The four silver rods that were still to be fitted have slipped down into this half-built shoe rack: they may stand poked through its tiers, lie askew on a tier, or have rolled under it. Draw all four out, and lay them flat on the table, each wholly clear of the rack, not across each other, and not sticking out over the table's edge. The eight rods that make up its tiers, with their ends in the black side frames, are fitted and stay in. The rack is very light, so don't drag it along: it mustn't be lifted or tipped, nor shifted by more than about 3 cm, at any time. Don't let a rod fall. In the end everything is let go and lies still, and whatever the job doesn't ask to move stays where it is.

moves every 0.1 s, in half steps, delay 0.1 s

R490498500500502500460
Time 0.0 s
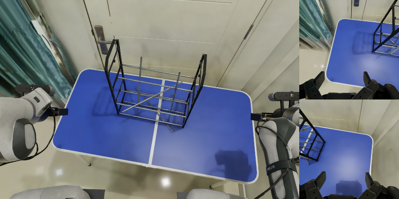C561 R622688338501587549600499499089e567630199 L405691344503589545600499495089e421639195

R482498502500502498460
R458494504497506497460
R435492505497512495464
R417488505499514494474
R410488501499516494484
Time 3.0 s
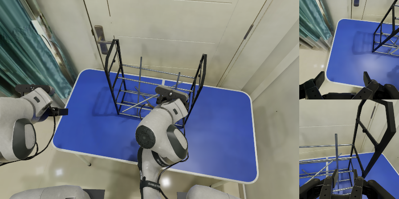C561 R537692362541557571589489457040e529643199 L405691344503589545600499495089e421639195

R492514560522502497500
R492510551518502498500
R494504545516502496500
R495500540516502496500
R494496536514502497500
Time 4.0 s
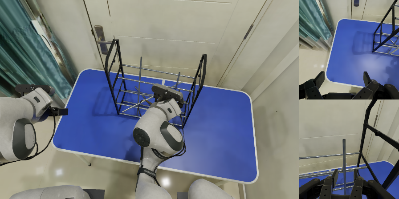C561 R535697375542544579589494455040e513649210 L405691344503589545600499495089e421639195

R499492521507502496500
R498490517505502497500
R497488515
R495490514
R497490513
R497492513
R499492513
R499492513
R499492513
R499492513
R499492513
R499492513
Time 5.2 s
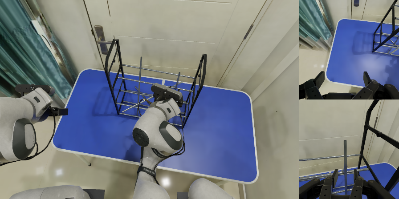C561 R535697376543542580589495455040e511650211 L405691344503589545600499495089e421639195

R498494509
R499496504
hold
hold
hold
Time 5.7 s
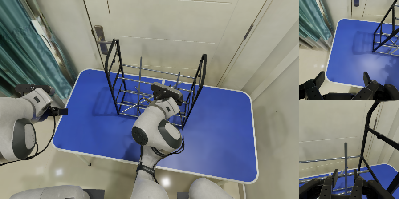C561 R535697378544541580589494454040e509651213 L405691344503589545600499495089e421639195

R507510521
R516518541
R524526556
R527530563
R521528555
R513524544
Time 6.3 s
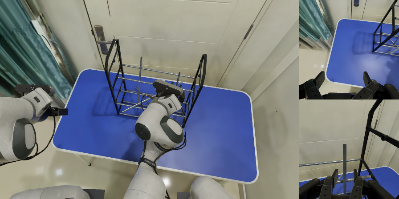C561 R539699385545538581588493454040e504652220 L405691344503589545600499495089e421639195

R500516527497498505500
R493512512497496505500
R488508503497496505500
R490508500497496505500
R492508500497498505460
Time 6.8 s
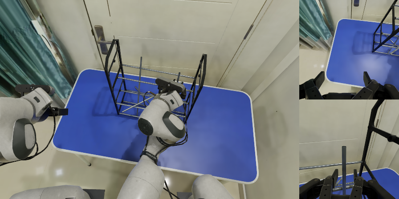C561 R541701389545538581588493454040e501652227 L405691344503589545600499495089e421639195

R492508500497498505460
R492508500497498505464
R492508500497498505474
R494506499497498505484
R494506499497498505491
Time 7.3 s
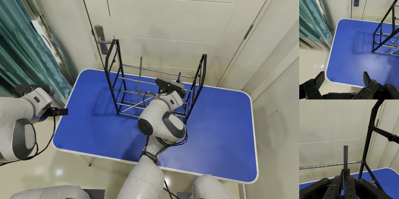C561 R541701389545538581588493454009e501652227 L405691344503589545600499495089e421639195

R494506499497498505492
R494506499497498505492
R496506499
R498506499
R500506498
R500506498
R500490498
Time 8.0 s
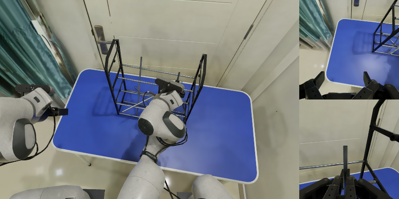C561 R540701389544539581589495454008e502651227 L405691344503589545600499495089e421639195

R500476500
R497434497500502502492
R494396493504506499492
R485370471510512498492
R474362451514516499492
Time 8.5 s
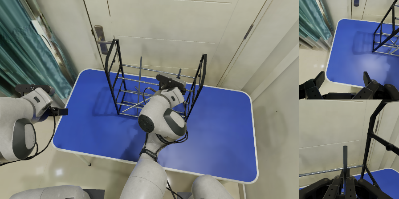C561 R540693390544539581588498453008e504649226 L405691344503589545600499495089e421639195

R472364441516522498492
R473364437520526497492
R485372456515528503492
R495378479510530508492
R504400493501528514492
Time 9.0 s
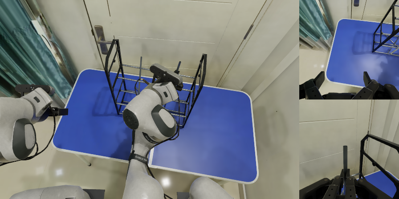C561 R535672383553534577582503443008e507652216 L405691344503589545600499495089e421639195

R504420501494526518492
R500456498487526522492
R490486492481524523492
R480524484479522524492
R472550478479520524492
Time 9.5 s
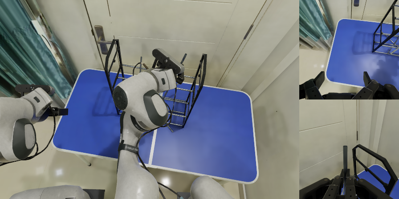C561 R537661382562543566570508429008e507649220 L405691344503589545600499495089e421639195

R467574473483518523492
R462588470485518522492
R462592468488518519492
R463592466490520519492
R463590466492518518492
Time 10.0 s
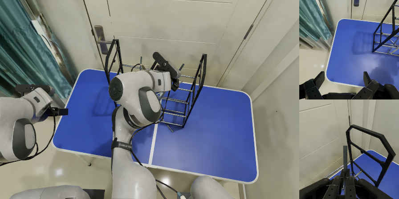C561 R534675378563556554561508421008e507647223 L405691344503589545600499495089e421639195

R463588464492518520492
R464588461491518523492
R466590459491518523492
R465590455491518525492
R464592453490518525492
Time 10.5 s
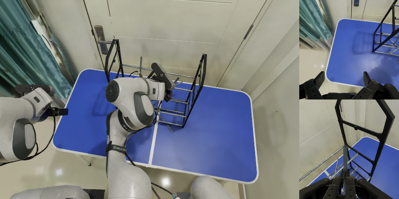C561 R529690372561566545551511415008e506647223 L405691344503589545600499495089e421639195

R464590451490516527492
R466584451490514527492
R469570454491512523492
R471560456492510520492
R474552459494510518492
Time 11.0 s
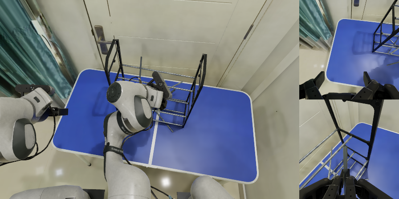C561 R525703367555575537541514410008e507647223 L405691344503589545600499495089e421639195

R474548461494508518492
R477542464495506515492
R480538466495506514492
R482534469495506512492
R482532469495504512492
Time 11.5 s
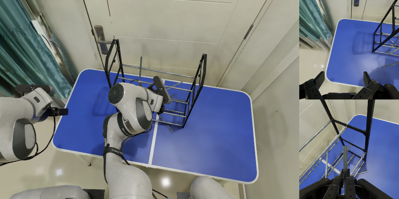C561 R522709364551579534537515408008e508645223 L405691344503589545600499495089e421639195

R482532469495504512492
R482532469496504511492
R483528471496504509492
R486522475497504507492
R487518479497502505492
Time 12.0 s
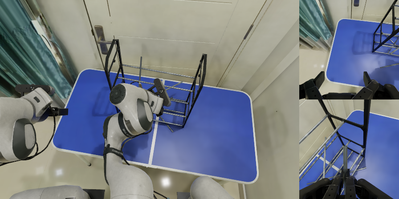C561 R521711362549582532535515408008e509644223 L405691344503589545600499495089e421639195

R489516480
R489516480
R489516480
R489516480
R491512481
R495506487
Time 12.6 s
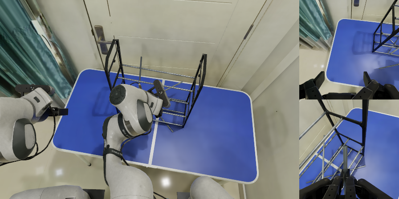C561 R520713361547583530534515407008e509644222 L405691344503589545600499495089e421639195

R501502494
hold
R504498499
R504496499
R502496500
R502496500
R502496500
R504496499
R504496499
R504496499
R504496499
R504496499
R504496501
R502496501
R502496501
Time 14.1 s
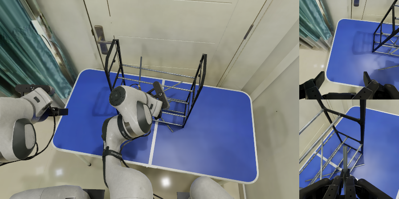C561 R519714360547583530534514407008e509645221 L405691344503589545600499495089e421639195

hold
hold
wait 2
R499506496499502502492
R494514491499504506492
R485534481497506513492
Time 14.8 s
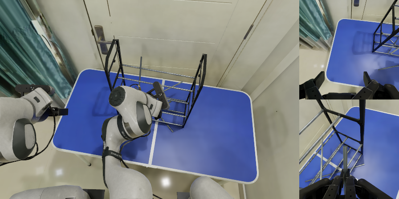C561 R519714359547583530533515407008e509645221 L405691344503589545600499495089e421639195

R479552470494510520492
R470568460493512524492
R464578453492514529492
R461584450491516531492
R459584450491516533492
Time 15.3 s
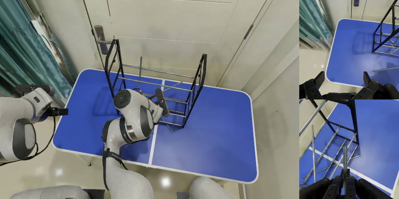C561 R516723353538589524525515404008e510645219 L405691344503589545600499495089e421639195

R458584452491516533492
R456584455491516533492
R454586455492516535492
R454586455492516535492
R456586453492516535492
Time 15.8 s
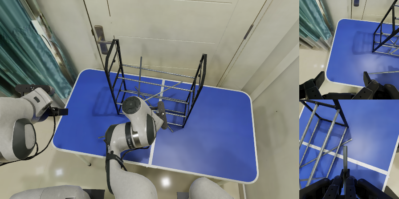C561 R509738344522596516512514402008e513642219 L405691344503589545600499495089e421639195

R456584453491516533492
R455584451491516533492
R455584451491516533492
R455584449491518533492
R457582449491518531492
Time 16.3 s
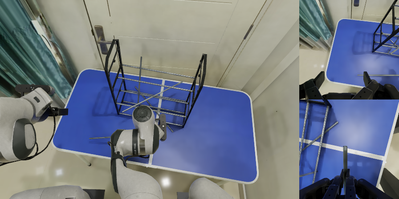C561 R502752336505599510500510401008e516637222 L405691344503589545600499495089e421639195

R457582449490516529492
R458580452490516529492
R461578458490514525492
R465570465490510519492
R471554474493508514492
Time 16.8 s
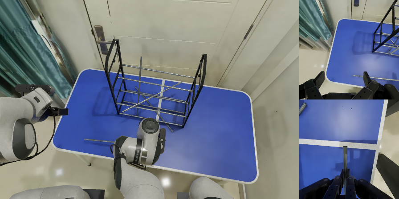C561 R496768327490599506487504401008e518633228 L405691344503589545600499495089e421639195

R474544484496504511492
R473536492498502509492
R474532496499500506492
R476526502
R479520505501500504492
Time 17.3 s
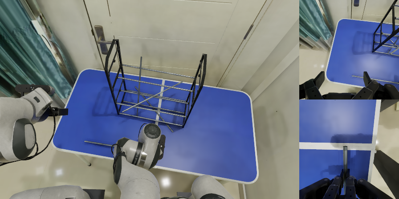C561 R495777322486599502482500402008e515634233 L405691344503589545600499495089e421639195

R481516507
R483516508
R484518510
R486518510
R486514511
